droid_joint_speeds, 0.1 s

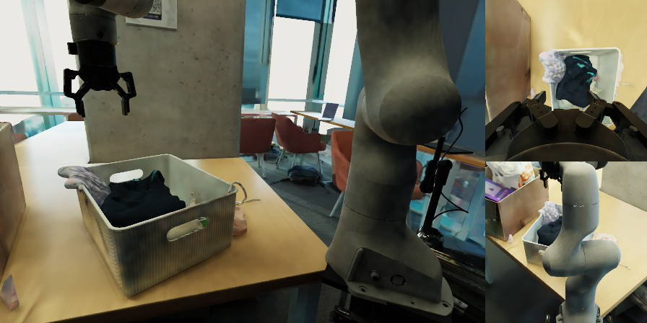R joints 12 13 1 -104 0 117 -11, 603 137 325, 0 0 -100, -35 -94 0, 85. Camera 17 513 415, 45 -84 -30, -87 -49 5

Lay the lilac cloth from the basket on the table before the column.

[0.00, 0.08, 0.02, 0.10, -0.01, -0.02, -0.16, 0.00]
